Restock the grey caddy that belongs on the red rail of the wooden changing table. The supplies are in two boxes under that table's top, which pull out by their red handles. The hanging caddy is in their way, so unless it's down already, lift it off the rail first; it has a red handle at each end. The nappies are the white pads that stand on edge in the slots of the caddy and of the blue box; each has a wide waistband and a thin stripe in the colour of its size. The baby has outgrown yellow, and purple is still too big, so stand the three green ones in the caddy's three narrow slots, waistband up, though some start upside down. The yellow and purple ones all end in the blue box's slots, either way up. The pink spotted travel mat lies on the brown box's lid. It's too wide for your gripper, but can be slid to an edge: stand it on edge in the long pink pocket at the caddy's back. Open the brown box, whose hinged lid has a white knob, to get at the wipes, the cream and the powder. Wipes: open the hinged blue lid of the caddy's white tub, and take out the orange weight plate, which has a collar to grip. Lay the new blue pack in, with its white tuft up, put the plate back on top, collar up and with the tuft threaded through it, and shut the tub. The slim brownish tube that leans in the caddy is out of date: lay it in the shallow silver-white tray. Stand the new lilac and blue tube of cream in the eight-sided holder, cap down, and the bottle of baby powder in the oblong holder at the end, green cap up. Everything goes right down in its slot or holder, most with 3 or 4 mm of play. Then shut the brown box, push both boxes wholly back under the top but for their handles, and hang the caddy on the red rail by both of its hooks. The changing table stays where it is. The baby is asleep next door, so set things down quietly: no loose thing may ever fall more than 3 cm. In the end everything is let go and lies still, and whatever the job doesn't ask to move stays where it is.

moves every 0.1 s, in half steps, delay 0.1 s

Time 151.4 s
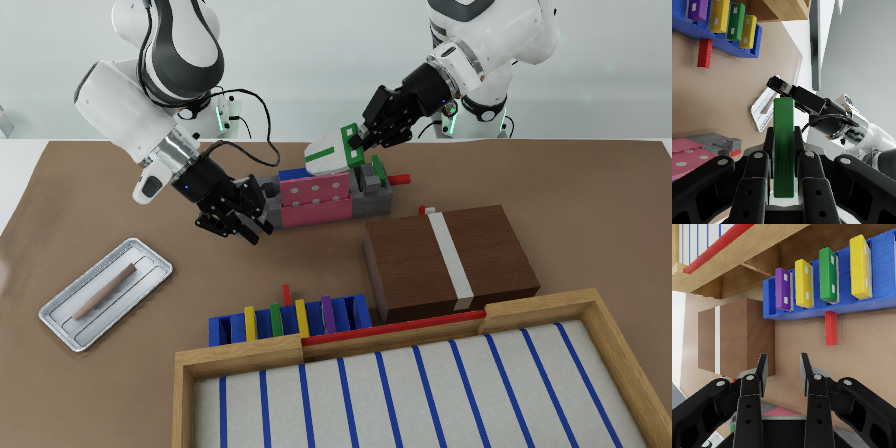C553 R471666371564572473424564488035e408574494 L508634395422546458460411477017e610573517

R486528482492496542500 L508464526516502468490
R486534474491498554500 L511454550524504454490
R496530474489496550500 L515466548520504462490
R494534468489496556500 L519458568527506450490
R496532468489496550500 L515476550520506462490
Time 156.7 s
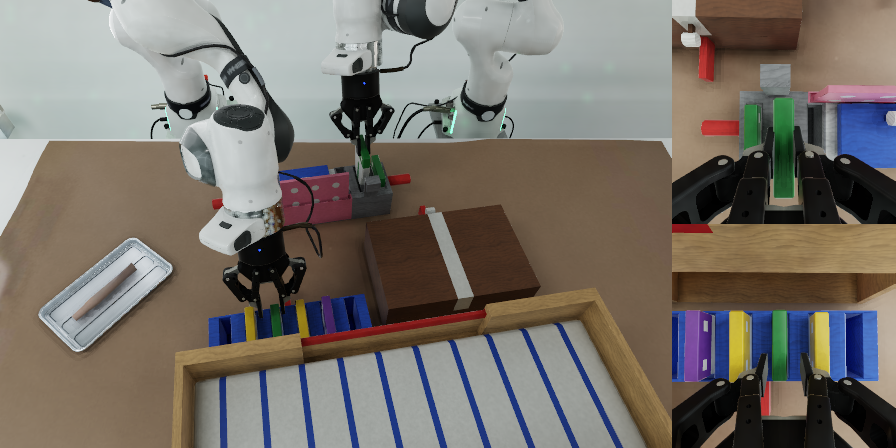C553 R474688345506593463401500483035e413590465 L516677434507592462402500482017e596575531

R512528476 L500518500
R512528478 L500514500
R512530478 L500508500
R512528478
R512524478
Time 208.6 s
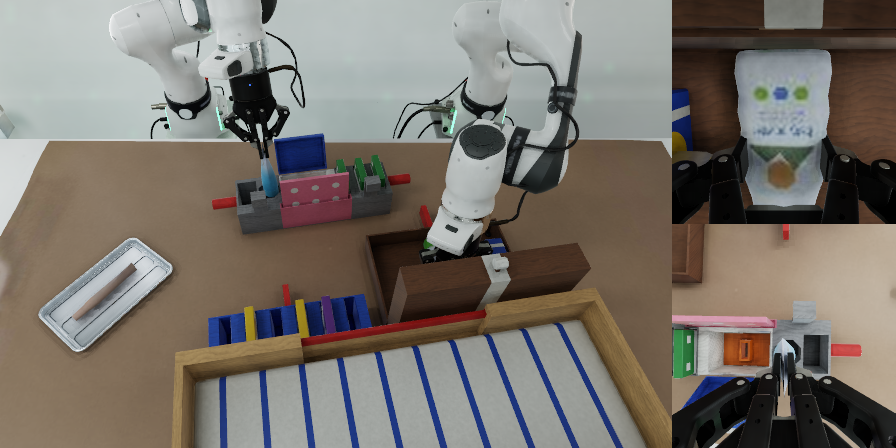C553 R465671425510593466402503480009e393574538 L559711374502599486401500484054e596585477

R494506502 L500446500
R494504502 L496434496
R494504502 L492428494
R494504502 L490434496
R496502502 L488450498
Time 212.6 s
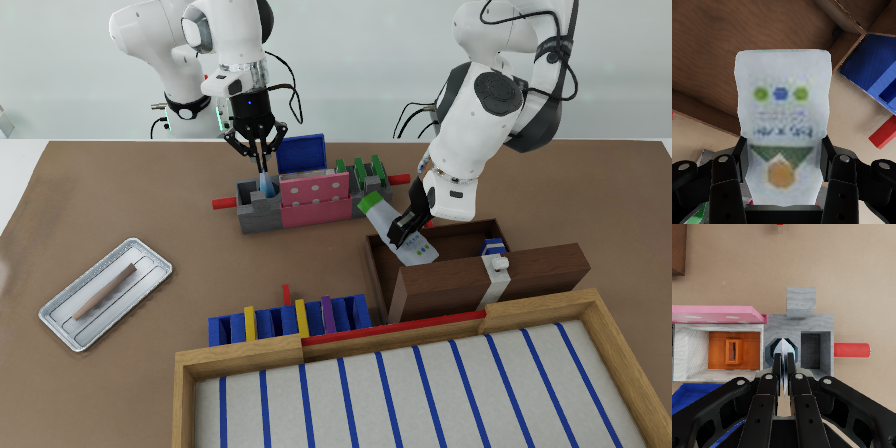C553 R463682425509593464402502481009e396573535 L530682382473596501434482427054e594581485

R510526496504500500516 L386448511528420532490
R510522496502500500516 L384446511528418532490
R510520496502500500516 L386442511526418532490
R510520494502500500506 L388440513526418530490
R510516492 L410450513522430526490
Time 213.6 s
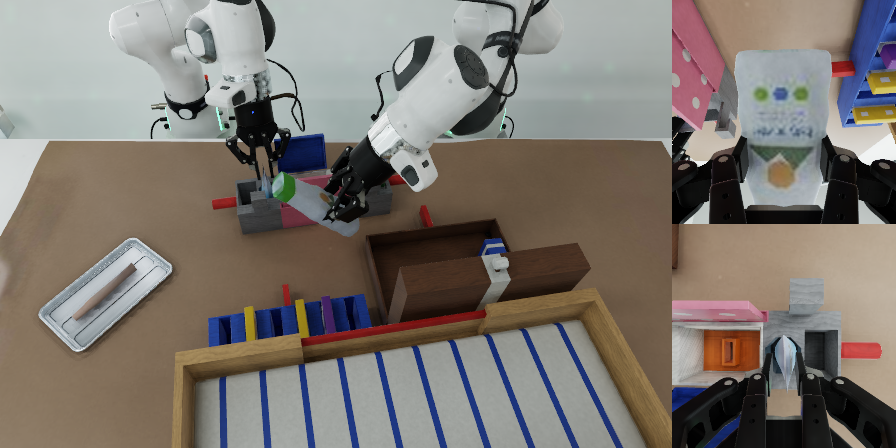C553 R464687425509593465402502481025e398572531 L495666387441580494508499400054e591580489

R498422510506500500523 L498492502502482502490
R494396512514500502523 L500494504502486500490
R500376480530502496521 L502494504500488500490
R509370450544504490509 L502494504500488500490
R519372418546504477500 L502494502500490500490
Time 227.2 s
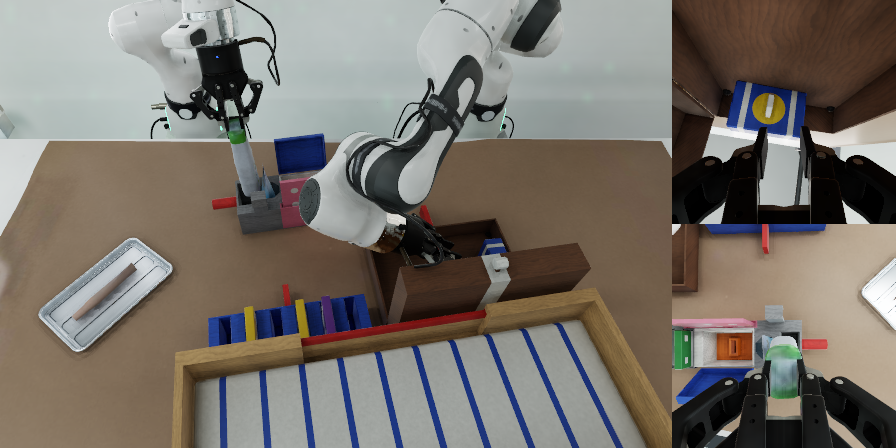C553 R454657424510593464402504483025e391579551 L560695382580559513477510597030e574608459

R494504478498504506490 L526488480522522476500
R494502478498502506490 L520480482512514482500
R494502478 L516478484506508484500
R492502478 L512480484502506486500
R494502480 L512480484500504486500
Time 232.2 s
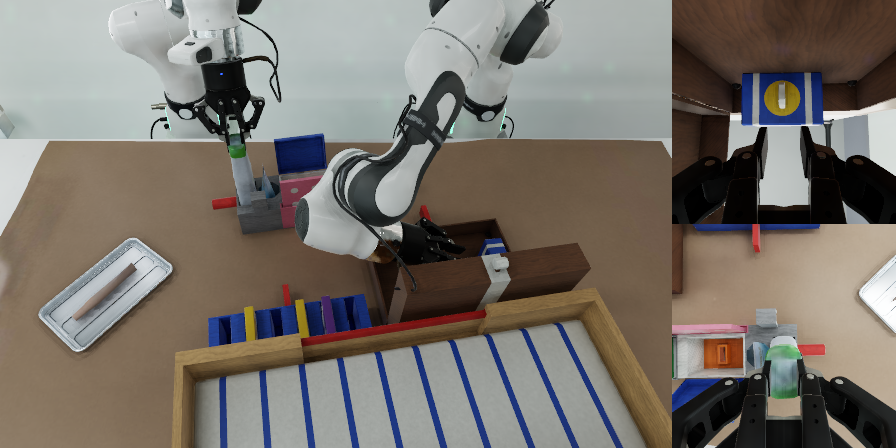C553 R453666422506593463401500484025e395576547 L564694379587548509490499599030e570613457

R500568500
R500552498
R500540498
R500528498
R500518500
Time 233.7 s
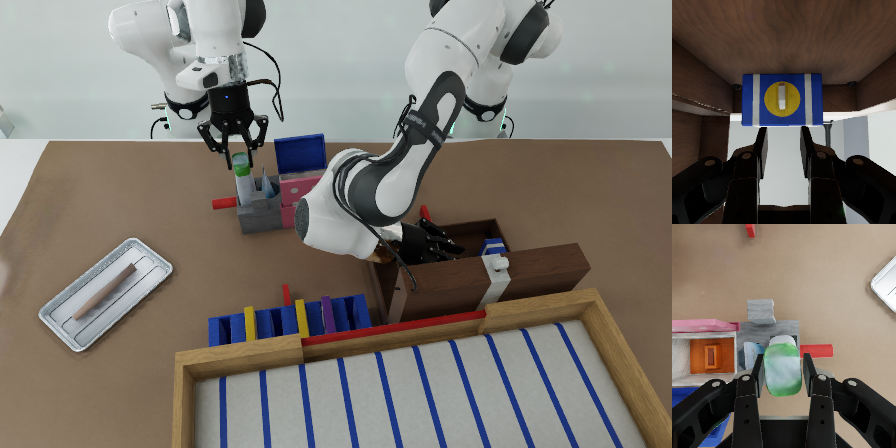C553 R453676422506593463401500485041e397575543 L564694379587548509490499599030e570613457

hold
R500478506
R498458514
R516436526502498500500
R532416538
R562426543506498500500
R584446543508498500500
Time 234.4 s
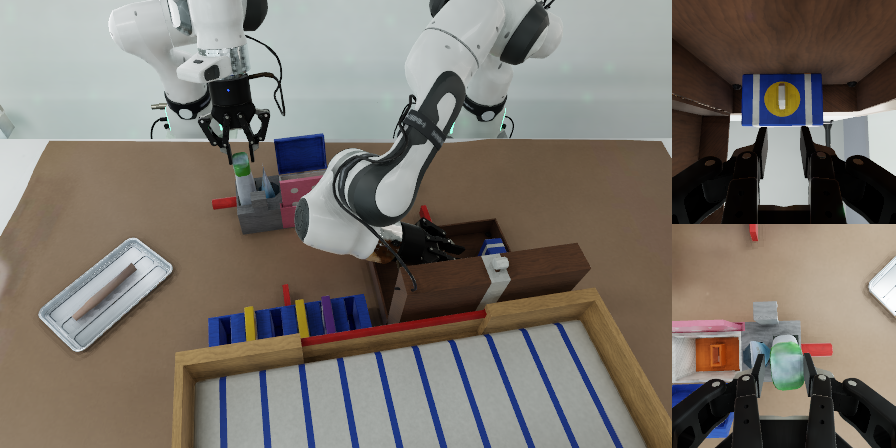C553 R455671423505593463401500485041e396575544 L564694379587548509490499599030e570613457

R598468539510498500500
R584484531510498498500
R582514523514498498500
R580540519516498498500
R584558517518498498500
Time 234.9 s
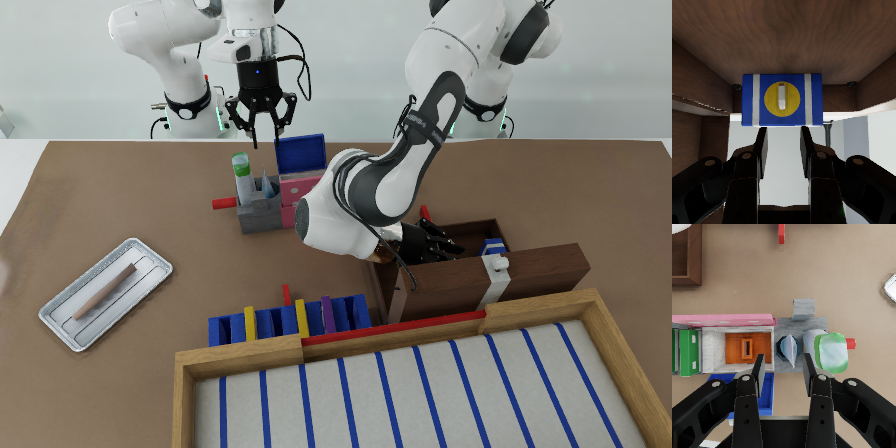C553 R468667427504593463401498484041e398575543 L564694379587548509490499599030e570613457

R574550513516498498500
R566554509514498496493
R554552505512498496493
R544548502510498498494
R538544500508498498500
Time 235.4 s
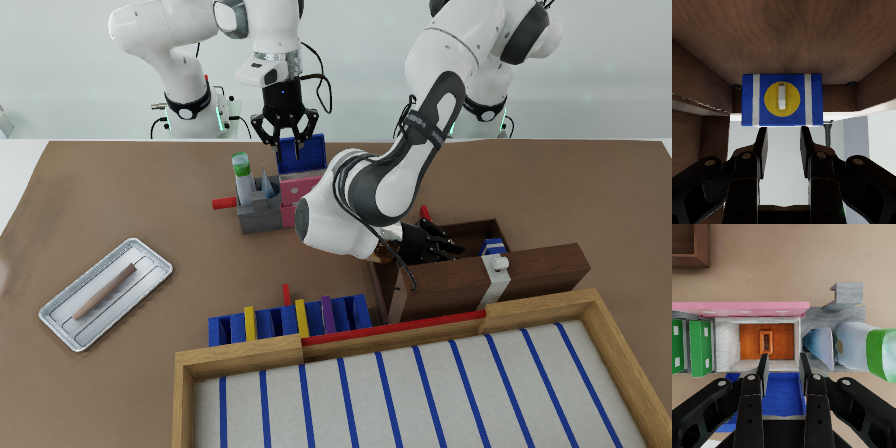C553 R478679430504595470401499483033e404572533 L564694379587548509490499599030e570613457

R532532498506498500500
R526524496
R522518494
R520514494
R518512494504500500500
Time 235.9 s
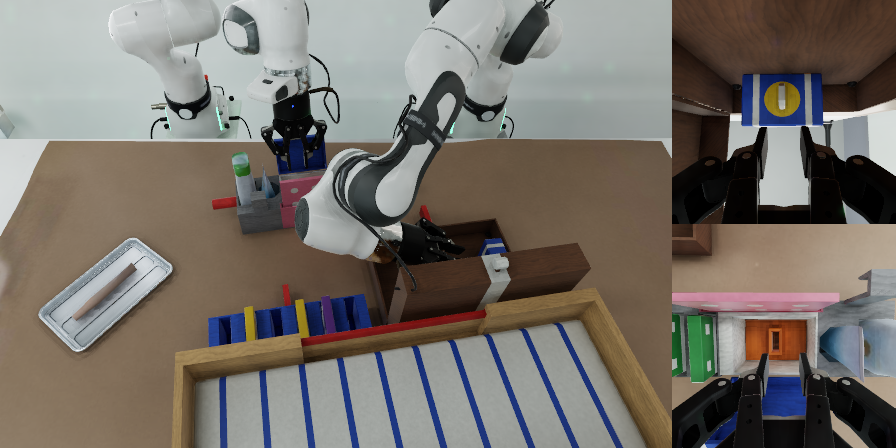C553 R481686431504596473402499482033e407571526 L564694379587548509490499599030e570613457

R516510494
R516510492
R518510492
R516504492
R514500492
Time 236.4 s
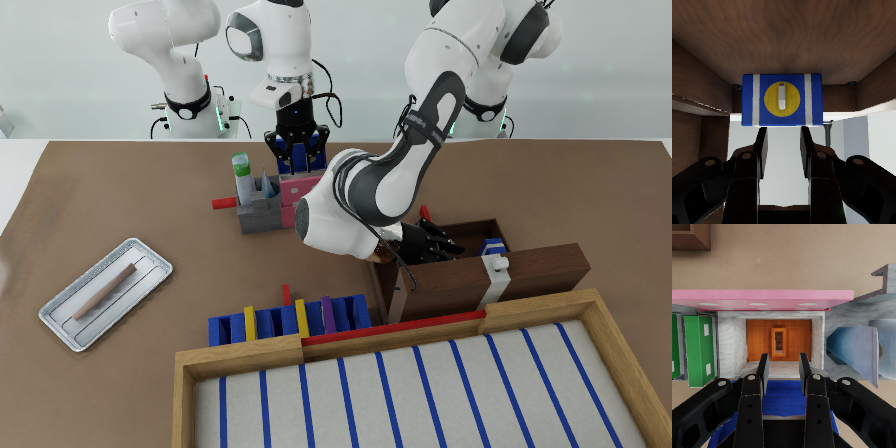C553 R483689431504596474402500482033e408571524 L564694379587548509490499599030e570613457

R510496492
R510494492
R508494494
R510494494
R508494494
R504496496
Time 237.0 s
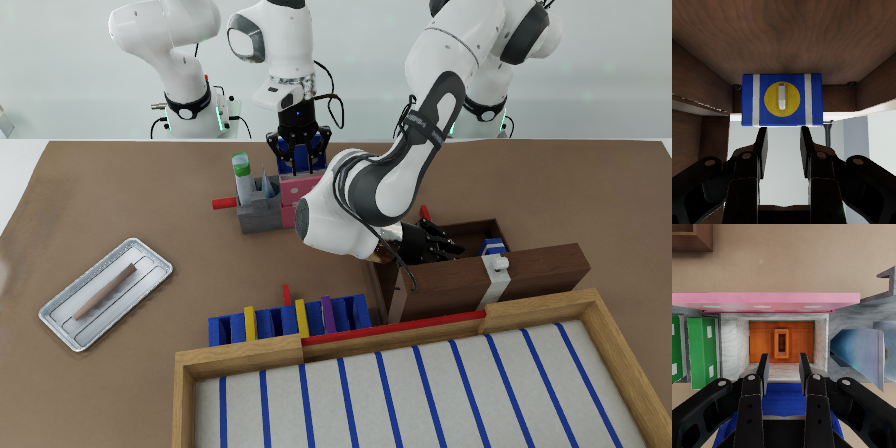C553 R484689430505596474402500482033e409571522 L564694379587548509490499599030e570613457

hold
hold
R496500504
R496500504
R498498502
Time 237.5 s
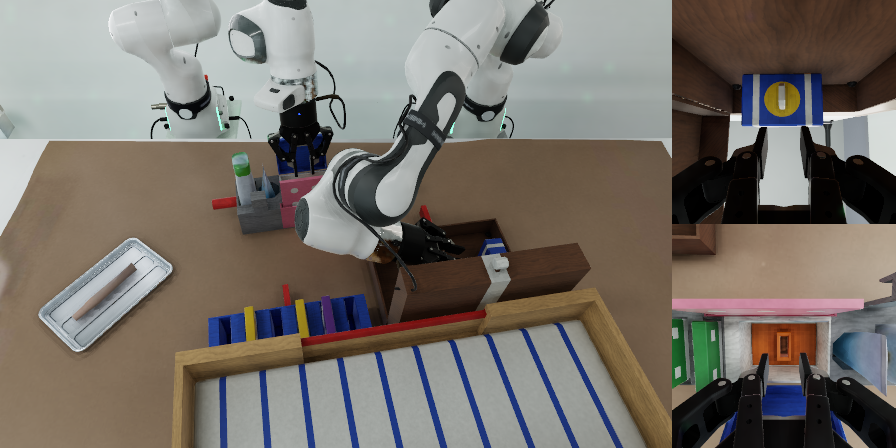C553 R484689430505596474402500482033e409571522 L564694379587548509490499599030e570613457

hold
hold
hold
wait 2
R500520496 L512522500
R500542492 L522544502
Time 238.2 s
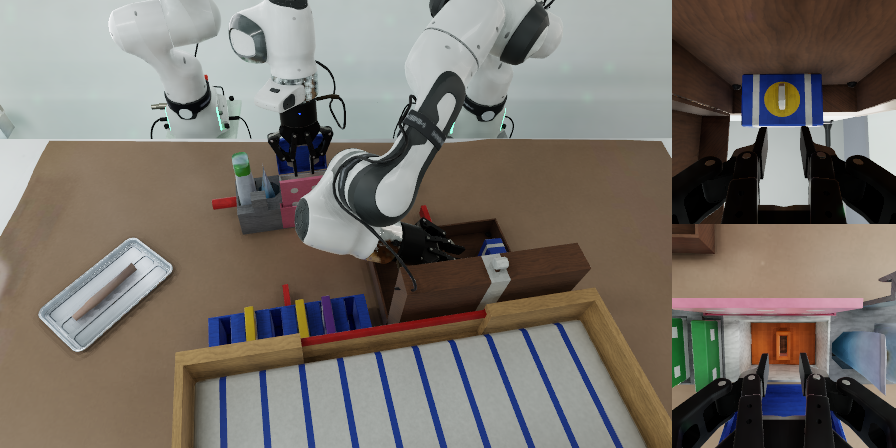C553 R484689430504597474402500482033e410571521 L564694379587548509490499599030e570613457

R500562490 L540560504
R504572488 L550562507500498500500
R506566492 L544546506
R504562496 L540528506
R504552500 L530514506
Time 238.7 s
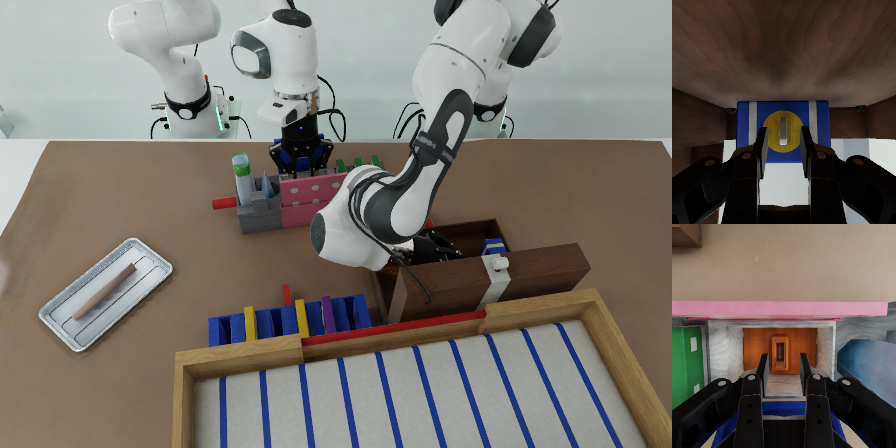C553 R484697428502597475402498482033e412571514 L571705379587548510489499599030e573614455

R504546502 L526506506
R502534502 L518498506
R502530504 L514494504
R500528504 L512490504
R500528504 L512488502
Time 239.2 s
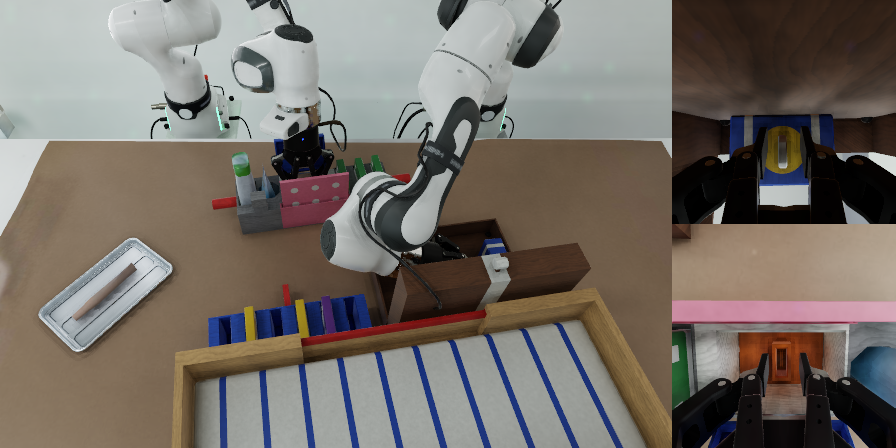C553 R484703428502597475402498482033e414572508 L574709380587548511488499599030e574614455

R500530504 L512486502
R500530506 L512486502
R500530506 L512486502
R500524508 L510486502
R500518508 L508486502
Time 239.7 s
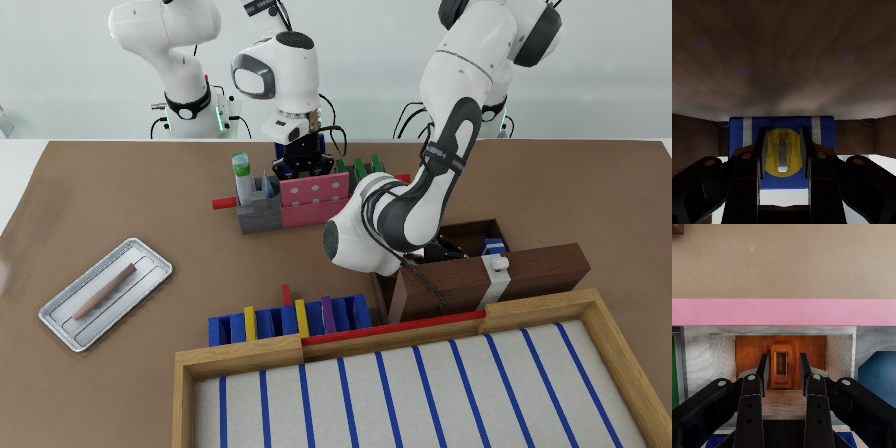C553 R484707427502597474402498482033e415573505 L575709380587548511488499599030e575614455

R500512508 L506486502
R500510506 L506486502
R500508506 L506486502
R498508506 L504488500
R498508506 L502492500
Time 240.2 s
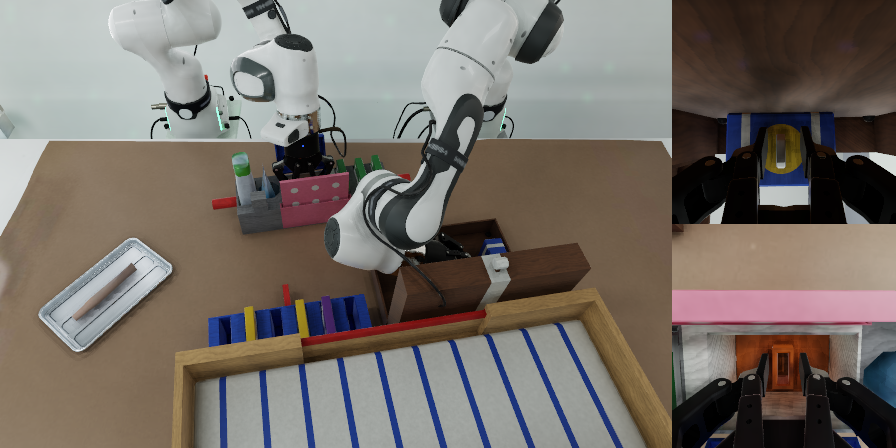C553 R485708428504597474402499482033e415573504 L576708380587549511488499599030e575612455

R498504502
hold
L500504498
L500504496
L498502496
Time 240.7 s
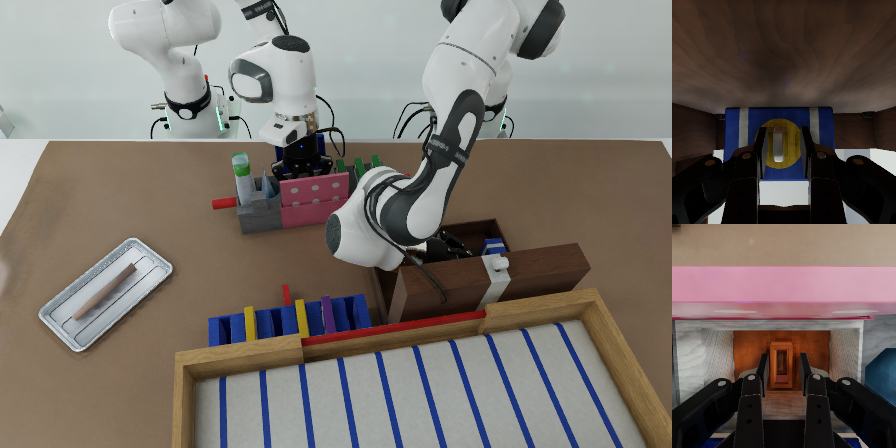C553 R484709428505597474402500482033e415573504 L577707381587549510489499599030e575611456

L498502496
L498502496
L498502496
L498502496
L498502496
R502498500500498500467 L498502496498500498470
R502498500500498500467 L498502496498500500470
R502498500500498500469 L498502498500500500470
R500498500500500500480 L498502498500500500485
R500498500500500500480 L498502498500500500492
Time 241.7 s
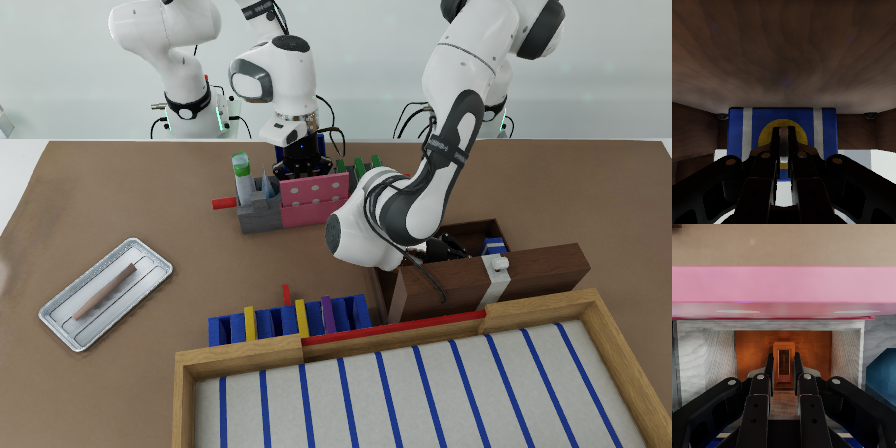C553 R484709428505597474402500482021e415573504 L576707380587548510489500599008e575611456

R500500500500500500480 L498502498500500500492
L498502498500500500492
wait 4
R498484500 L498478498
R498468502 L498456498
R498446502 L498422500
R496428504 L498392504500498500492
R494400504 L486362520494490506492
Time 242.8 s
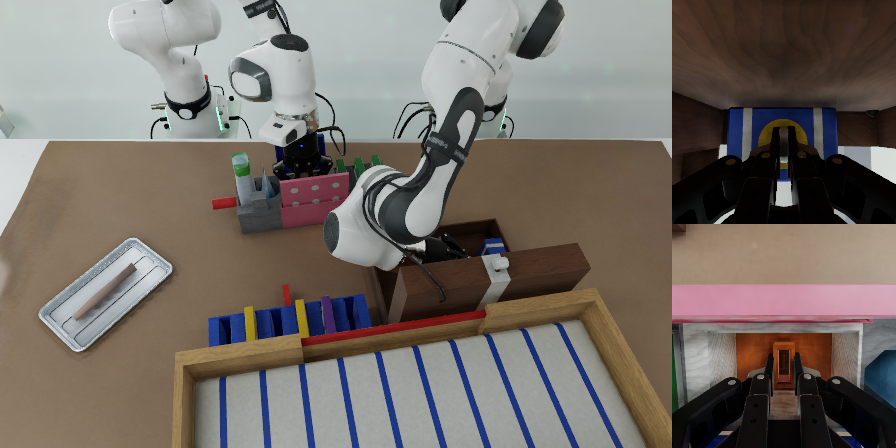C553 R485706428506597475402501482020e414572508 L575703379587549509489502599008e575609458

R496376504 L474344532488484512492
R492352502 L449332549478474524492
R490336502 L435328563470466530492
R474324500 L425328571464460534492
R460320502 L423332573462458534492
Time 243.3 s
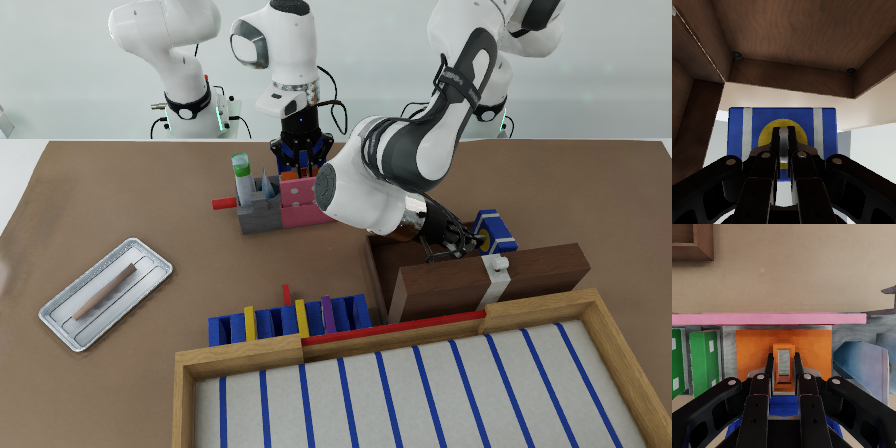C553 R485687427504596474402499482021e410571520 L567680381580559511476514596008e577600465

R420352497 L419338575460456534492
R388384493 L417344575460456536492
R358426486504496498490 L401366583458454536492
R342458486506496496490 L389382589458454538492
R342478488506498496490 L373418599458454538492
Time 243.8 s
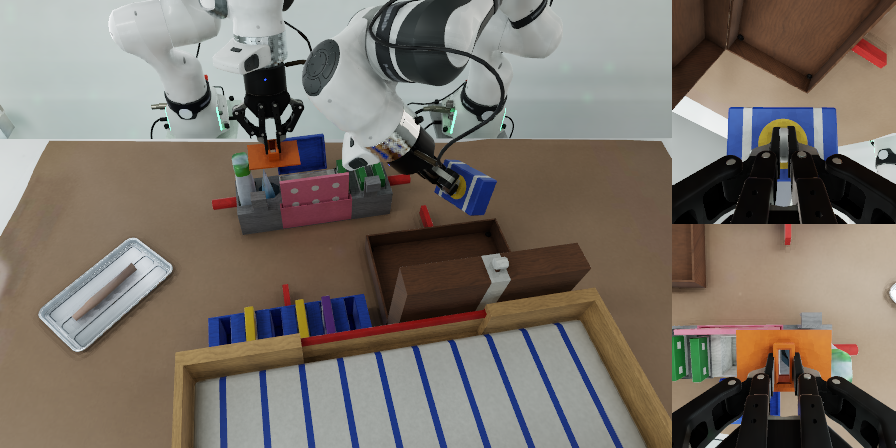C553 R468663420502596472402497483020e402572534 L550653391561579509447532579008e579590476

R344486492506498496490 L361448602458456538492
R380488503 L355474602458458536492
R414486511 L357490606458460534492
R448488517 L363496611460460534492
R466490522 L367496613460460534492
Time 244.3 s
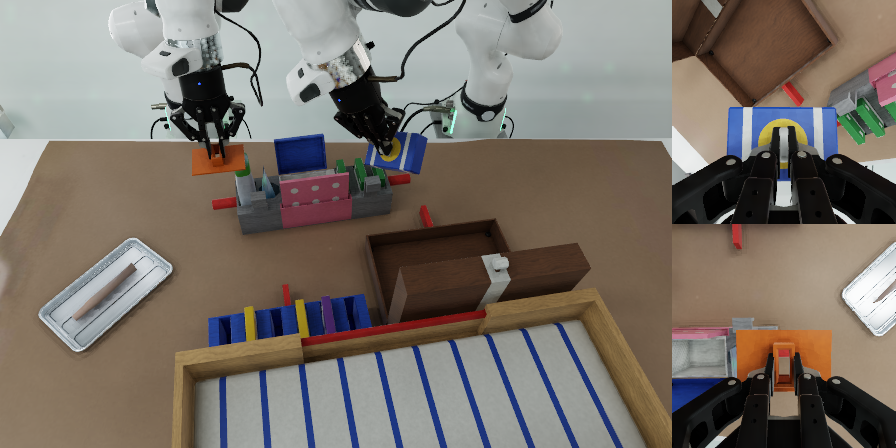C553 R444660414503596474401499483020e397574539 L520645404540592498421536550008e579584487

R476494522 L373500613458458536492
R478494522 L375502611456456536492
R482496524 L393538601454454537492
R484496524 L413572587450452539492
R486496524 L455612562450454535492
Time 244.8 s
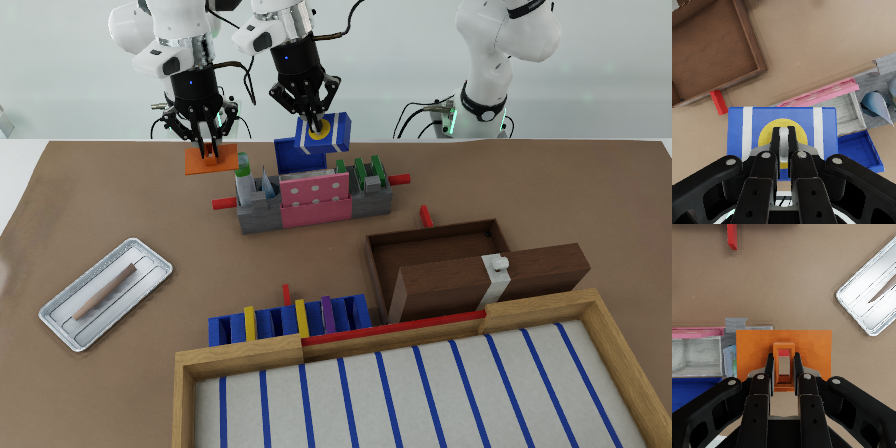C553 R442659414503597474401499483020e396574540 L490649421520596479404524516008e579581496

R486496524 L490640544452456531492
R486496524 L516634532460464526492
R488496522 L526618524464470524492
R494496518 L530582520474480516492
R500498512 L528556518482486512492
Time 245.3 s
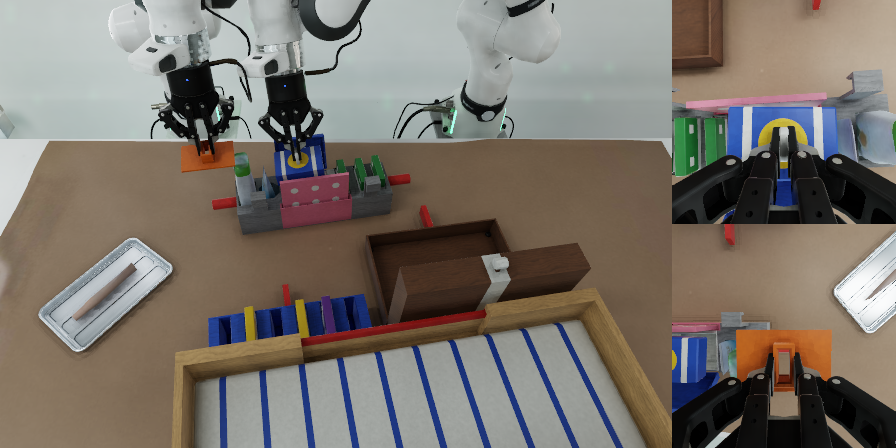C553 R440659416503597475402498482020e396575542 L482675426510590458401505487008e580579500

R506500506 L524534514490492506492
R508502500 L520522508492496504492
R510504498 L518516506
R508504496 L516512504
R508502496 L516508504
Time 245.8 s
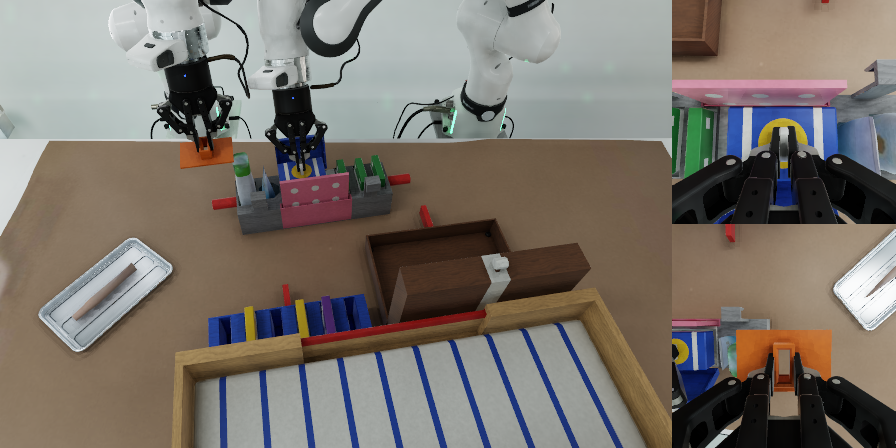C553 R439658417504597474402499482020e395575544 L483683427509588454402500482008e580579499

R506502496 L516502504
R506502496 L516498504
R504502494 L516496504
R504502494 L516494504
R502502494 L516494504
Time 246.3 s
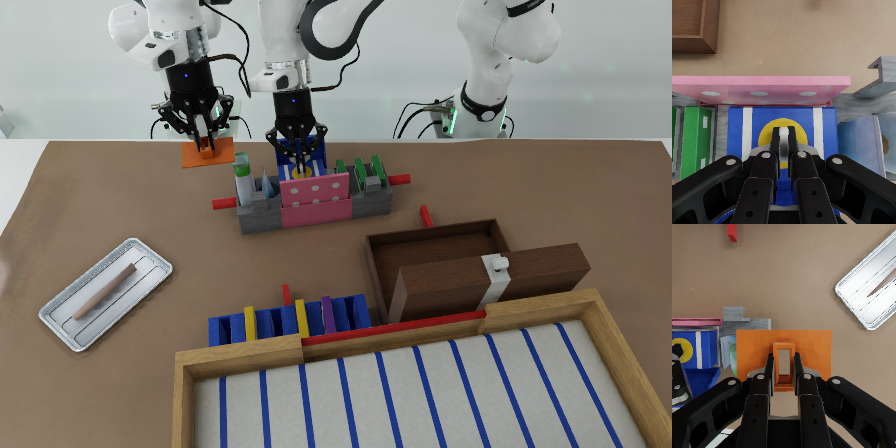C553 R440658417504597474402499481020e395575544 L483684427509588453402500482008e579580499

R502502494 L514492504
R502502494 L514490502
R502500494 L510488500
R502498494 L508492500
R502496494 L504496498
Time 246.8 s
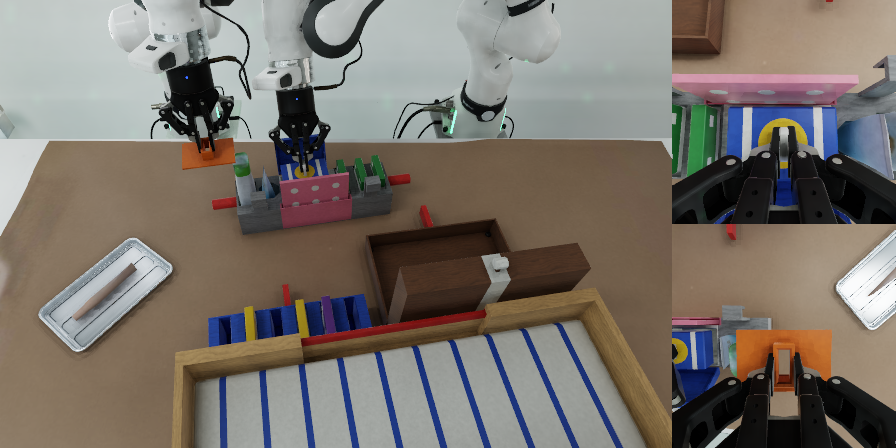C553 R440659417504597475402499481020e395575544 L484684428509587452402500482008e581579500

R502496494
R502496496 L498504500
L496504500
L496504500
L494502500
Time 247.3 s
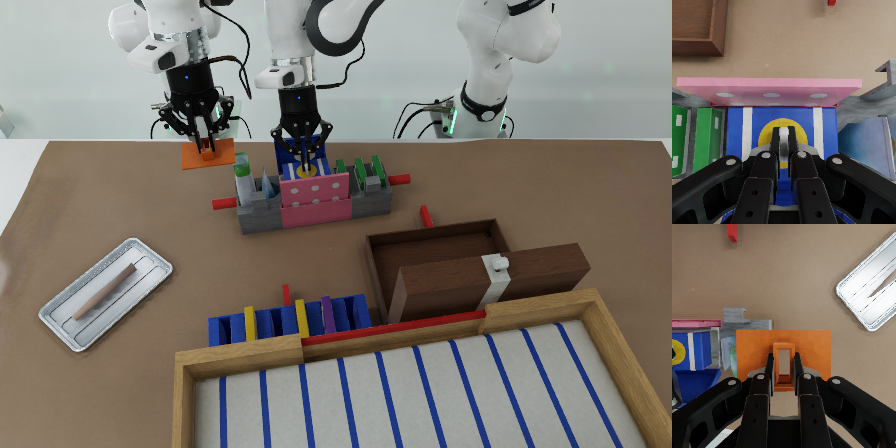C553 R440659417504597475402500481020e395575543 L485683428509587452402500482008e581579501

L494502500
L494502500
L494502500
L496502500
L496502500
L496502498
L496502498
L496502498
L496502498
L496500498
L496500498
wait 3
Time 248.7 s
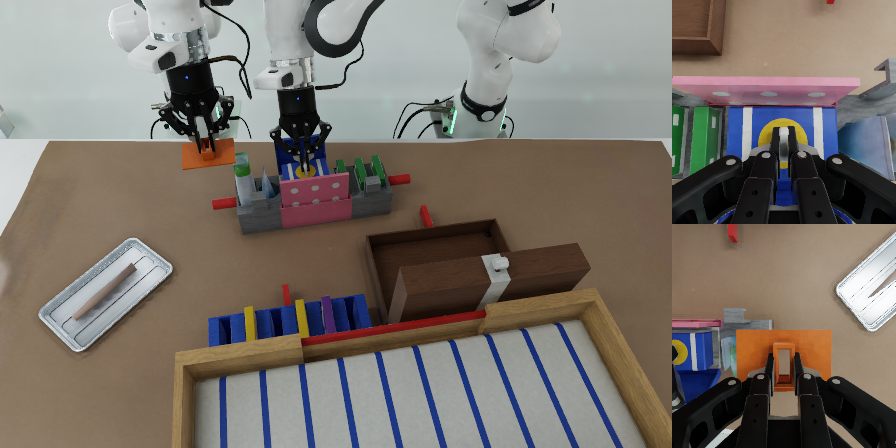C553 R440659417504597475402500481020e395575543 L485683428509587452402500482008e581579501

hold
hold
hold
L500500502
L500502504498502500492
L500502504
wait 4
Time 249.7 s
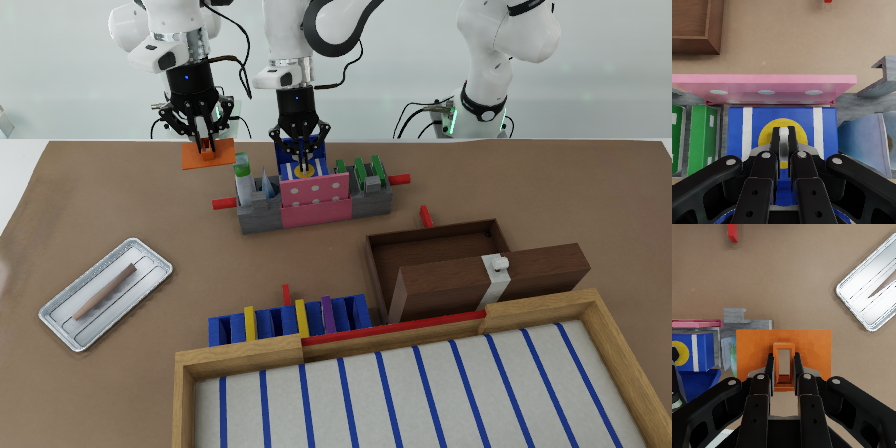C553 R440659417504597475402500481020e395575543 L484683428508587452402500482008e581579501

hold
L502508502
L502514502
L502518502
L502520502
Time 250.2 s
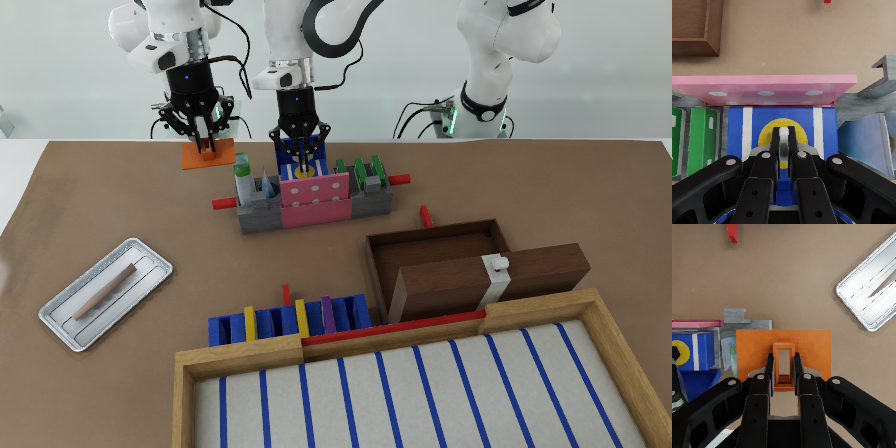C553 R440659417504597475402500482020e395575543 L484684428508587451401500483008e580579500

L502520502
L502520502
L502514500
L502510500
L502504500
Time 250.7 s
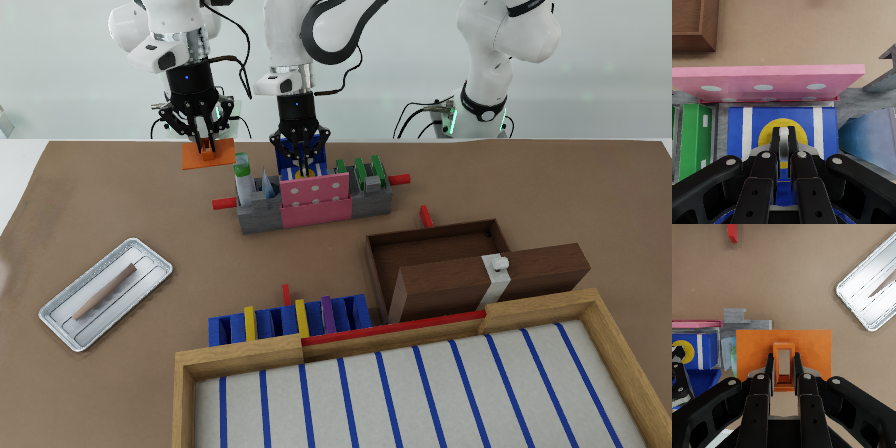C553 R440659417504597475402500482020e395575543 L484687428508587452401501484008e580580499

hold
hold
hold
hold
L504500500
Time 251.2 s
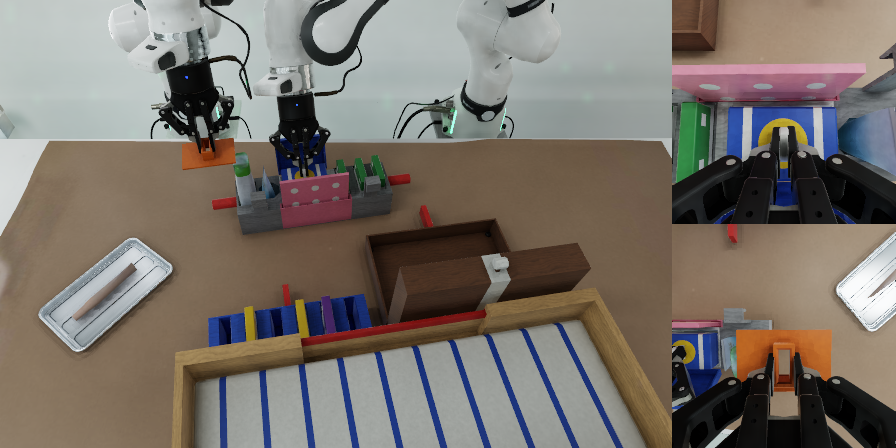C553 R440659417504597475402500482020e395575543 L484688428508587452401500483008e579580499

L504500498
L504498498
hold
hold
hold
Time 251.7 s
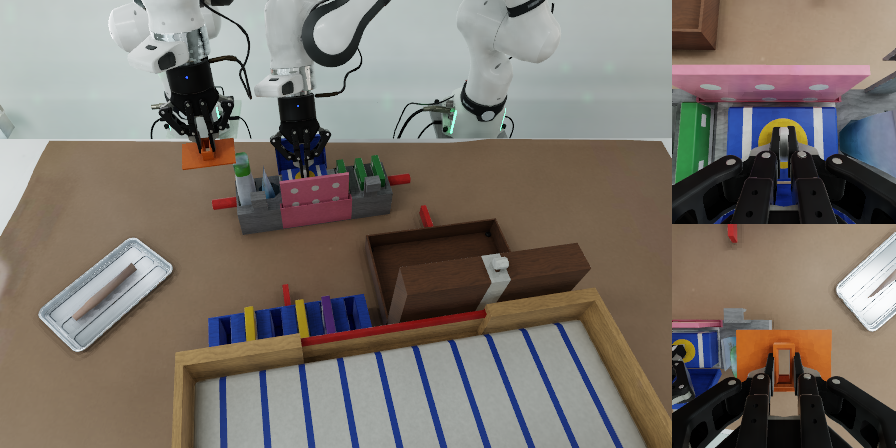C553 R440659417504597475402500482020e395575543 L484688428508587452402499482008e579580499

L500496502
L500496502
L502518502
L502540500504500500492
L502558500
L500570500508500500492
L500566498506500500492
L498558500
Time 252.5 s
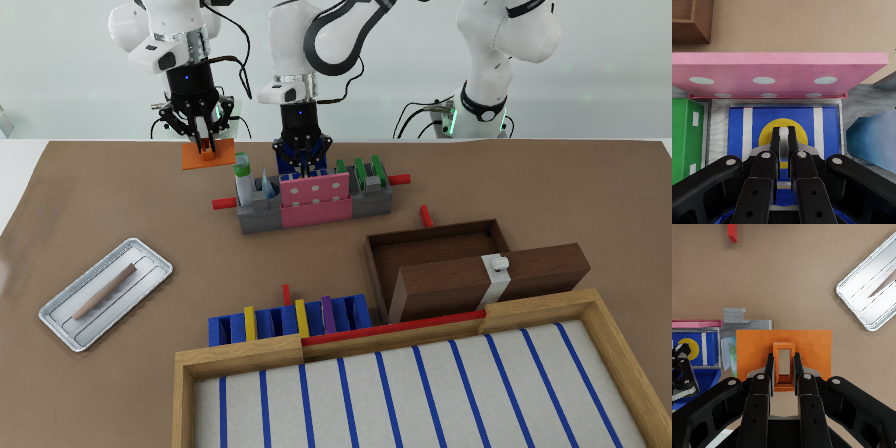C553 R440659417504597475402500482020e395575543 L485695428507588453401498483008e578580497

L498540498
L498524500
L498514500502498498520
L498510498502498498520
L498508498502498498520
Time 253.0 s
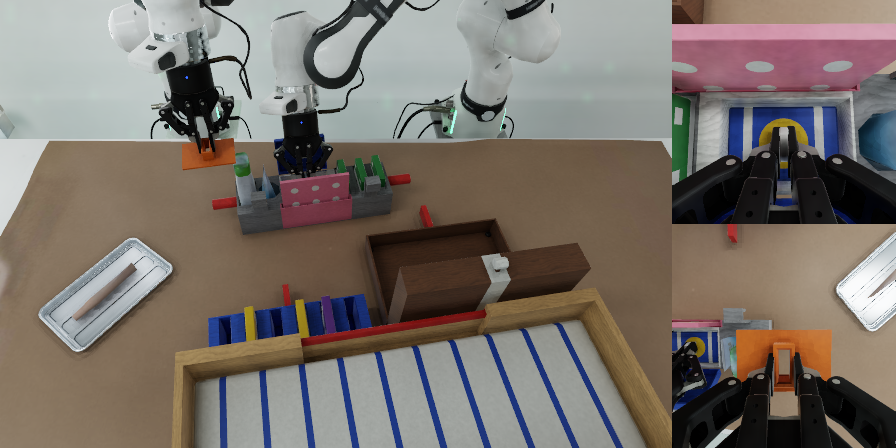C553 R440659417504597475402500482020e395575543 L485698428506588453401499484013e577582495

L498508498502498498511
L498508498
L496508500
L496508500
L496506498
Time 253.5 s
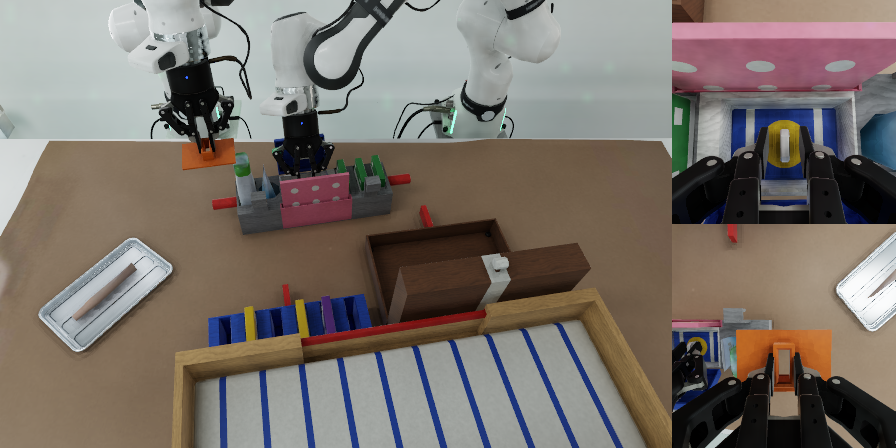C553 R440659417504597475402500482020e395575543 L485699428507588454401499483028e577582495

L496502498
L496500498
L496498500
L496476514
L496454526
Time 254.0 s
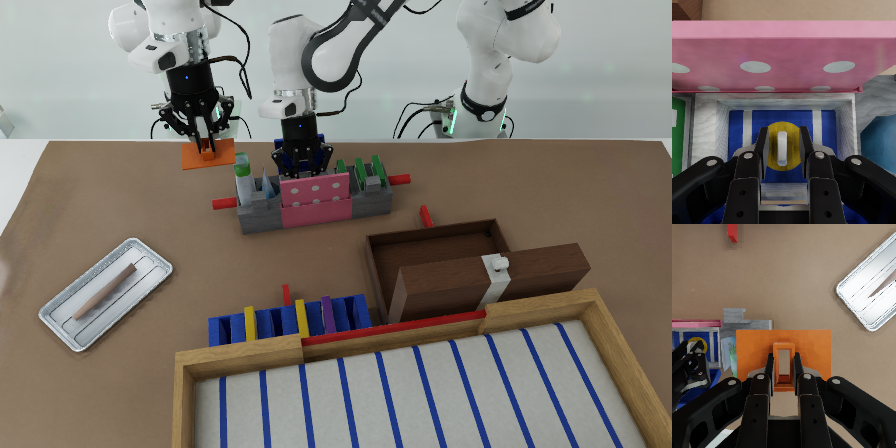C553 R440659417504597475402500482020e395575543 L484700428508588454401500483028e577582495

L506418524502500500512
L522386518502502500512
L550356487502504500511
L574338459502504500500
L591334439504504500500
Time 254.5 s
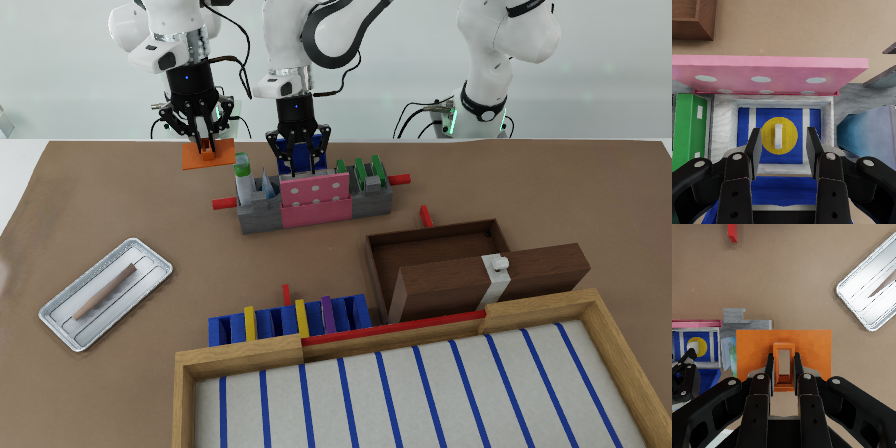C553 R440659417504597475402500482020e395575543 L484686429508589455402499481040e580579500

L599338427506506500500
L597344425506506500500
L593350425506506500500
L599368419506506500500
L605386409506506500500
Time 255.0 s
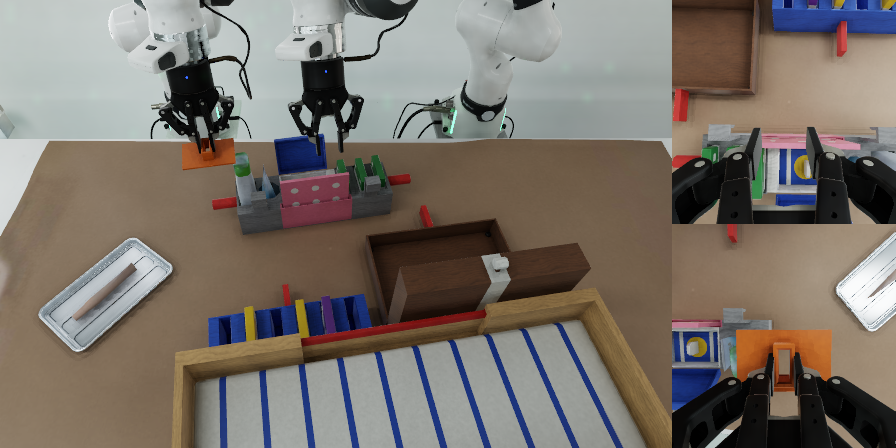C553 R440659417504597475402500482020e395575543 L500656414507590457402499481040e592575509

R524492506 L617424395508506500500
R548484513 L625454385508506500500
R592474525 L629478379508506500500
R626466531 L627492377508506502500
R656468540 L619494373506506502500
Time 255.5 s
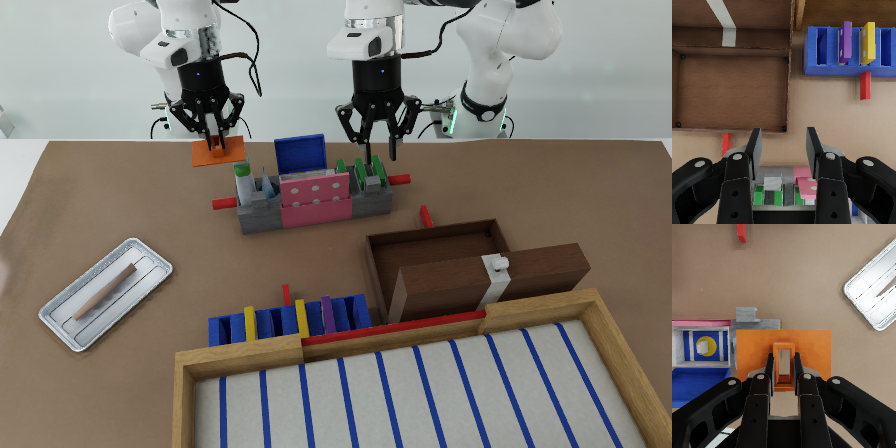C553 R447658419504596474402499482020e395575543 L523643393509592461402501481040e596574508

R672476544 L613494367506506504500
R672514542506500500490 L611490363504508504500
R670550536510500498490 L612484359504508504500
R630606521512500498490 L608478361504508504500
R594644507512500496490 L603474365504508504500
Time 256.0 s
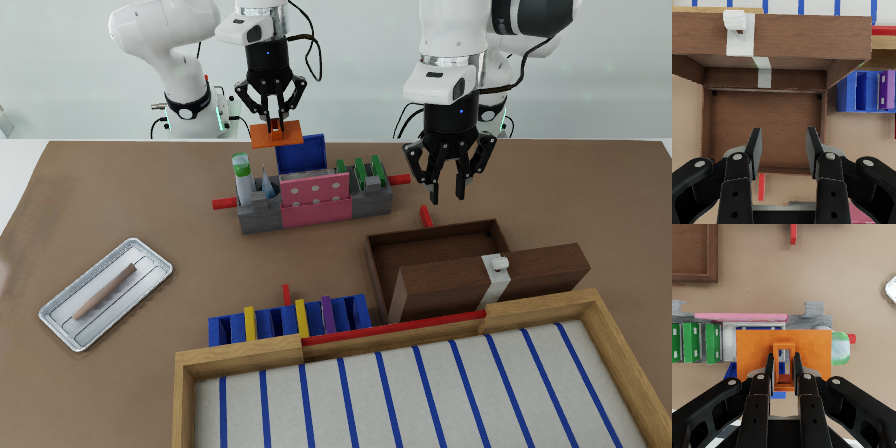C553 R475657428503595470402498482020e399574540 L547642370509593465402502481040e596576500

R556654495510500498490 L579478391502506504500
R530652490508502498490 L559482417502506504500
R514620490 L535486444502506502500
R506592490 L522486464502506502500
R504562490 L514486478502506502500
